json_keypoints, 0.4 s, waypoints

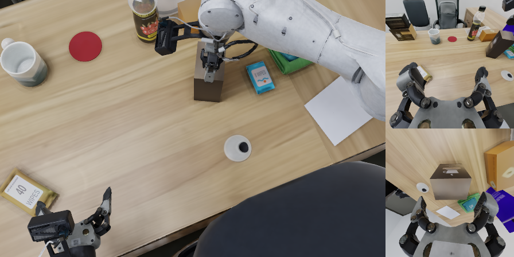R 544 -150 175, 3 6 -100, 88 -48 0, 120. L 356 228 217, 95 -18 -25, -17 -98 3, 120. Camera 180 49 1039, 25 -10 -96, -39 -92 0
{"right": {"points": [540.0, -157.1, 295.0, 482.4, -116.2, 175.3, 605.7, -182.9, 175.3]}, "left": {"points": [241.5, 248.8, 247.3, 343.5, 158.7, 219.4, 367.9, 296.6, 214.9]}}

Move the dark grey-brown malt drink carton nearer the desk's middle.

{"right": {"points": [540.8, -155.4, 261.3, 482.6, -115.3, 141.6, 606.2, -181.5, 141.6]}}
